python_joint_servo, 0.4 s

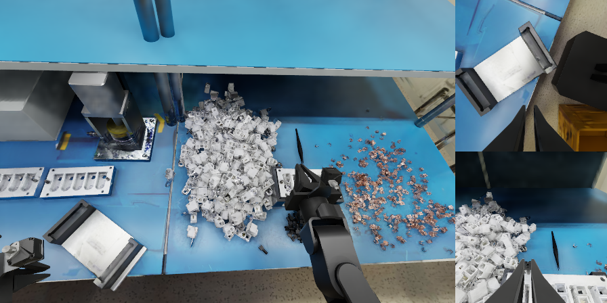R joints -30 27 31 -71 -37 -18 11, 634 -289 116, 97 -2 -22, -2 -100 0, 7. L joints 56 -47 -65 88 67 -34 -68, 452 205 133, 11 -32 -94, -94 -34 0, 9. Camera 432 -68 553, 50 -10 -86, -7 -99 8
right.servo_j([-0.523, 0.464, 0.540, -1.247, -0.639, -0.317, 0.196])
right.gripper.move(0.007)
left.servo_j([0.976, -0.824, -1.134, 1.537, 1.162, -0.589, -1.184])
left.gripper.move(0.009)

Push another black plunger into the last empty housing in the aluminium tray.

right.servo_j([-0.533, 0.468, 0.537, -1.253, -0.675, -0.309, 0.258])
right.gripper.move(0.002)
